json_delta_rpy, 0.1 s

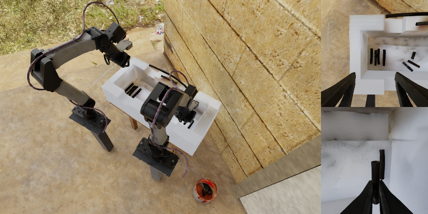R 245 -255 459, 16 -19 -97, -10 -98 17, 9. L 282 157 655, 40 -3 -92, -9 -100 0, 60. Camera -252 -374 1401, 45 26 -85, 50 -87 0

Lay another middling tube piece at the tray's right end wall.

{"right": {"position": {"x": 0.1, "y": 0.1, "z": -0.6}, "rotation": {"roll": 0.0, "pitch": 0.1, "yaw": 0.0}, "grip": 0.07}, "left": {"position": {"x": -0.2, "y": 0.3, "z": 0.4}, "rotation": {"roll": 0.0, "pitch": -0.1, "yaw": 0.0}}}
